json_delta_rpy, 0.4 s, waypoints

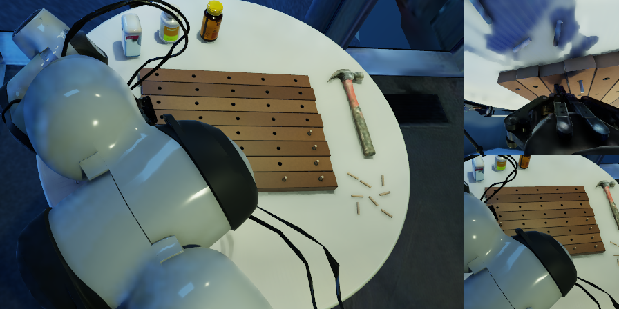R 582 149 43, -20 -68 -71, 96 -28 0, 4. Camera 105 192 850, 48 -22 -85, -6 -98 21

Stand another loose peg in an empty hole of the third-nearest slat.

{"arm": {"position": {"x": -0.9, "y": -0.6, "z": 2.2}, "rotation": {"roll": 0.0, "pitch": 0.3, "yaw": -0.3}, "grip": 0.20}}
